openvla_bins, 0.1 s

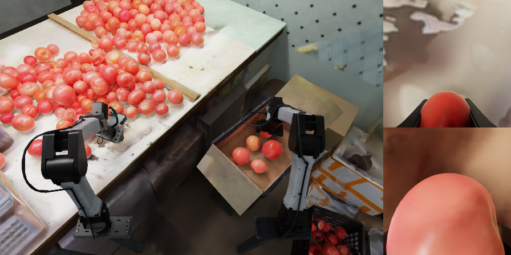R 394 29 1172, 2 39 92, 98 15 -9, 86. L -344 45 1043, 12 25 96, 94 28 -19, 32. Camera 923, 2 -57 -82

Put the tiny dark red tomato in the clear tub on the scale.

128 124 123 128 129 128 223 128 124 123 129 128 127 76
